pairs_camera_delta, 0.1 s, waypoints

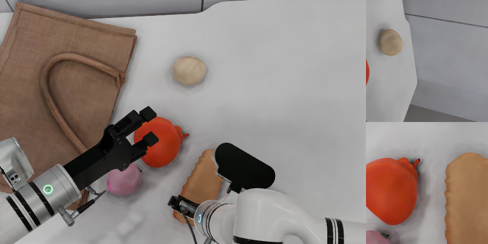R 14 160 897, -22 9 97, 86 49 15, 50. L -55 11 759, 77 -52 37, -1 -58 -81, 59. Camera 932, 0 -30 -95

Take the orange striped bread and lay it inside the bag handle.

R: position x=-2 y=-22 z=-64 rotation rx=-0.2 ry=-9.0 rz=+0.9 grip=-10 | L: position x=+0 y=+0 z=+0 rotation rx=-0.1 ry=+0.1 rz=-0.2 grip=+1
